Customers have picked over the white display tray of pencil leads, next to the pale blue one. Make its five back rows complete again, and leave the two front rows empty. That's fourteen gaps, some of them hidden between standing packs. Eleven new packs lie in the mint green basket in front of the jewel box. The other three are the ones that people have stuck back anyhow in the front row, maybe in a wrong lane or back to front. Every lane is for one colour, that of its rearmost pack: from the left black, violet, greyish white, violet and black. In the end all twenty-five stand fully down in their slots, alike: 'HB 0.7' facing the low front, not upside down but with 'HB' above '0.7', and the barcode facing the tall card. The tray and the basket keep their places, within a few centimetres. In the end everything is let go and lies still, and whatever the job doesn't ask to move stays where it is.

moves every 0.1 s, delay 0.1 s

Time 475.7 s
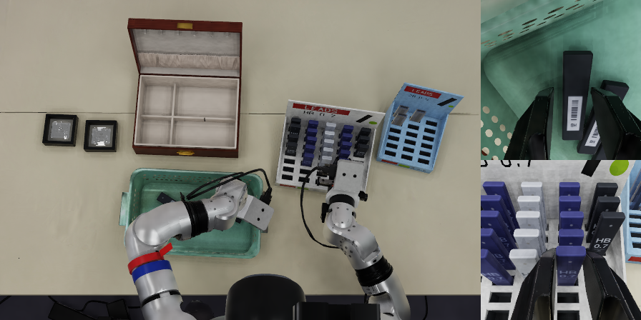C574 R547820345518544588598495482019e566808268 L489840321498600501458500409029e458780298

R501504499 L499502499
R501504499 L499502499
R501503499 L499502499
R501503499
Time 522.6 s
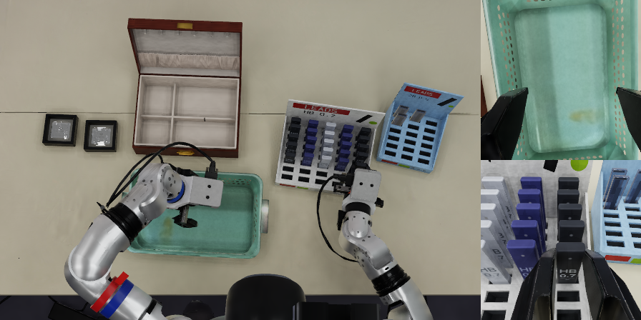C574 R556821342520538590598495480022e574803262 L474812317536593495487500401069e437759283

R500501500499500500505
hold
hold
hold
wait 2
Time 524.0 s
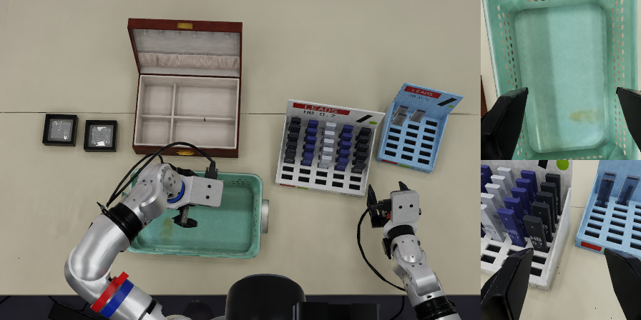C574 R568814328487538592599499514059e585786245 L474812317536593495487500401069e437759283

R515483497507490500500
R509490499504496498500
R504495501
R503498500
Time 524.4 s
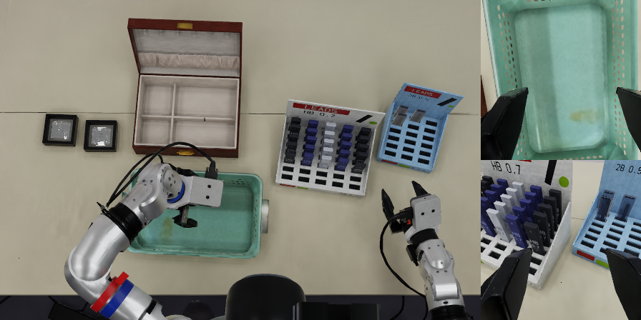C574 R571810327478533592597499523059e585783242 L474812317536593495487500401069e437759283

R504499500
R503499500
R503499500
hold
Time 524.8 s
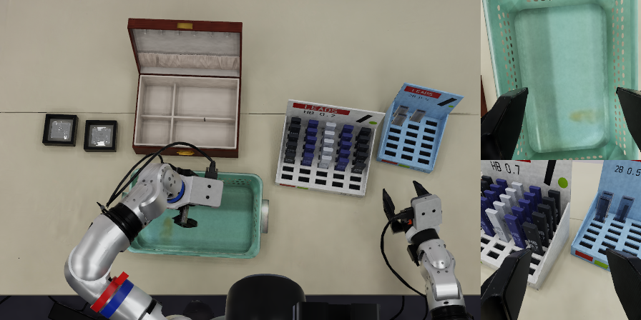C574 R572810327479533592597498523059e585783242 L474812317536593495487500401069e437759283

hold
hold
hold
hold
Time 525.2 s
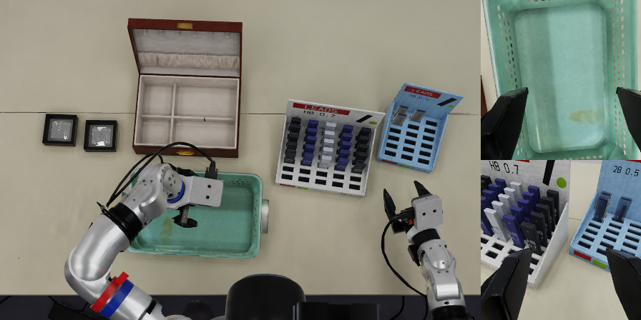C574 R572810327479533592597497523059e585783242 L474812317536593495487500401069e437759283

hold
hold
hold
hold
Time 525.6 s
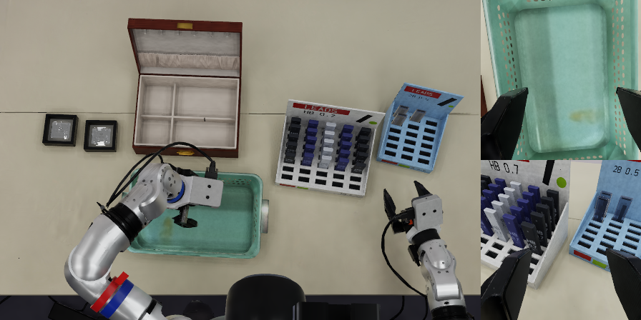C574 R572810327479533592597497523059e585783242 L474812317536593495487500401069e437759283

hold
hold
hold
hold
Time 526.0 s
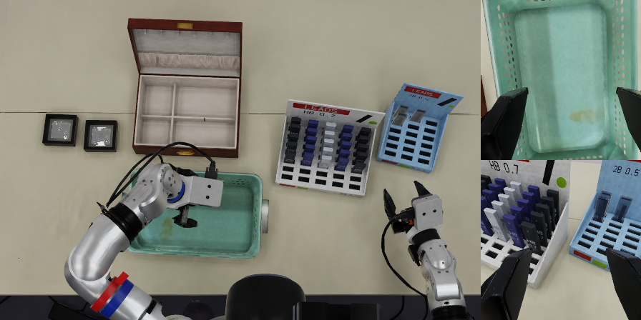C574 R572810327479533592597497523059e585783242 L474812317536593495487500401069e437759283

hold
hold
hold
hold
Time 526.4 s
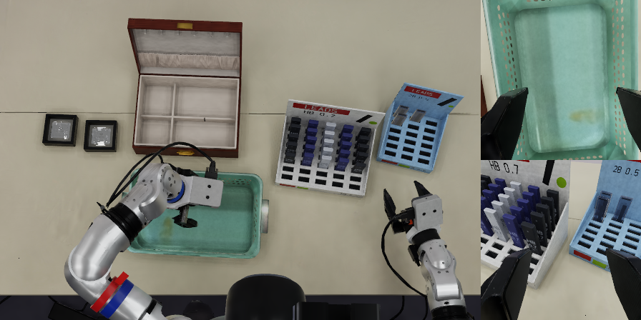C574 R572810327479533592597497523059e585783242 L474812317536593495487500401069e437759283

done
